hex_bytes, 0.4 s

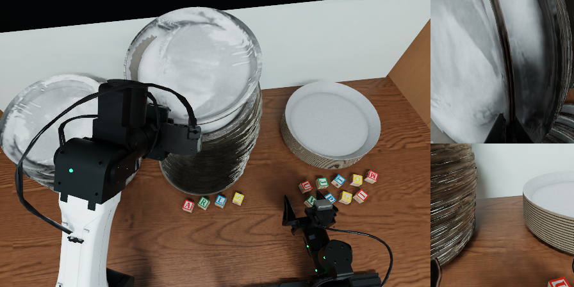R 226 737 214, -17 8 98, 98 6 16, 92. L -110 482 306, 24 68 69, -14 73 -67, 4. Camera 912, -2 89 46, 100 2 0

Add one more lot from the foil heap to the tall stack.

8008008008008008000007E38A688F7717E8803FFF
